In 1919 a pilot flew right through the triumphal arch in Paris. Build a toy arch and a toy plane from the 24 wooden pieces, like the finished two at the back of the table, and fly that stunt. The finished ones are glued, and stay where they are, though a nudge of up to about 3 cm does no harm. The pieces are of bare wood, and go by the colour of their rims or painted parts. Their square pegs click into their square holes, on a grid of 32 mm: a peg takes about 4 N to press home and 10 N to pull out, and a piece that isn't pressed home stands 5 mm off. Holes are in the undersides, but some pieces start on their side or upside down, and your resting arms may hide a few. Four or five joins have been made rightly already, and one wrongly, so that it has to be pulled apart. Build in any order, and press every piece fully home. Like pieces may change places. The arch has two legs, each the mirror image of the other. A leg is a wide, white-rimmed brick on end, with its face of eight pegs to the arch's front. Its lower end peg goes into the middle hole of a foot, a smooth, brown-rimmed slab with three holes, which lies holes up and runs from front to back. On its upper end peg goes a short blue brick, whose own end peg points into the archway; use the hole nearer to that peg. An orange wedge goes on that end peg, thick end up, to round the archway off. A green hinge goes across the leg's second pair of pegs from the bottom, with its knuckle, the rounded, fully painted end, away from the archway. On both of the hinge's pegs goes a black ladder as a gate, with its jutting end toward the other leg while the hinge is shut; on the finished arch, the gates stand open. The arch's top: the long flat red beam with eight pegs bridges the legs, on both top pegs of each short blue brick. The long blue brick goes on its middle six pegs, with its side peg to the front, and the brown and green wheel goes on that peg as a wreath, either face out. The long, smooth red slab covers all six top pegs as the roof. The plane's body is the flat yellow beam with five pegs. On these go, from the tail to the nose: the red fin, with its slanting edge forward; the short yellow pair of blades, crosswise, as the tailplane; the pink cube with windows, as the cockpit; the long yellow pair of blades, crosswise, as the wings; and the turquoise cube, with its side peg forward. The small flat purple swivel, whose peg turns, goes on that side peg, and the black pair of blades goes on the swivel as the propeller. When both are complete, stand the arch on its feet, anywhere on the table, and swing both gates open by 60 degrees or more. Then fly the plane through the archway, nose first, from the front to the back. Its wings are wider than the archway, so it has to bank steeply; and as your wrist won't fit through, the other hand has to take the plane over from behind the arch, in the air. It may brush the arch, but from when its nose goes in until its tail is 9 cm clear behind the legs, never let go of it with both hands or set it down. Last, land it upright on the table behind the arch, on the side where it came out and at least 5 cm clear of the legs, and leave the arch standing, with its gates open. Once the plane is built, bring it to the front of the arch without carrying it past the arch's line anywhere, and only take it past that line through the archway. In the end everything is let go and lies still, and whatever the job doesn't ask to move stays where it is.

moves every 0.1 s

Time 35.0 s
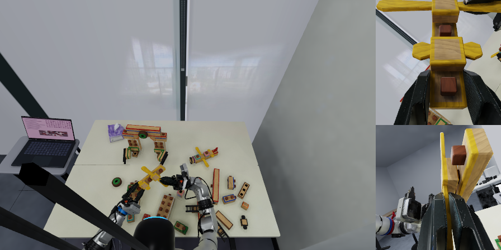C547 R473685344409459493476537589005e528711305 L455692343554474580562577483031e407710265

R500506505498502497496 L505494495502502499490
R500506505498502498496 L504494495502502499490
R500505504498502498496 L504494496503503499490
R500504503499502498496 L504494496503503500490
